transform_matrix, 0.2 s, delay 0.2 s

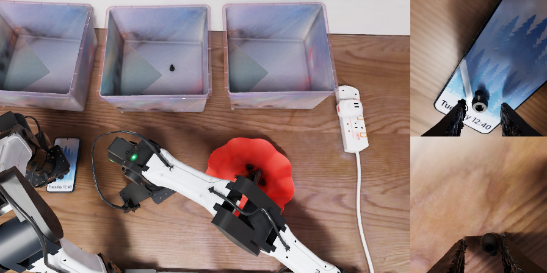R 238 157 16, -5 -3 -100, 80 59 -6, 30. L 270 432 33, 1 1 -100, 55 -84 0, 30. Camera 57 45 914, 35 0 -94, 2 -100 1
right matrix: -0.594 0.803 -0.050 0.238 0.805 0.593 -0.031 0.157 0.005 -0.059 -0.998 0.016; gripper: 0.030
left matrix: 0.836 0.548 0.007 0.270 0.548 -0.836 0.007 0.432 0.009 -0.002 -1.000 0.033; gripper: 0.030

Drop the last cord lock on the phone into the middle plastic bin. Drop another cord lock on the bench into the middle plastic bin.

right matrix: -0.594 0.803 -0.043 0.240 0.804 0.594 -0.015 0.161 0.013 -0.043 -0.999 0.015
left matrix: 0.836 0.548 -0.025 0.267 0.548 -0.836 -0.002 0.432 -0.022 -0.012 -1.000 0.021
